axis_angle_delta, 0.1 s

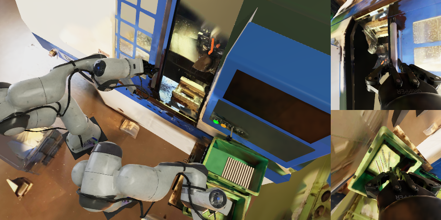R 340 -532 179, 5 1 -100, 35 94 3, 20. L 487 126 446, 78 -2 -63, -3 100 -7, 24. Camera 135 -458 1417, 24 34 -91, 82 -58 0

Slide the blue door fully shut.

right position: -0.9 0.2 3.7; rotation: -0.78 0.34 -0.53 1.8; gripper: 6.1
left position: 2.3 -6.1 0.0; rotation: -0.51 0.68 -0.52 1.0; gripper: 0.0
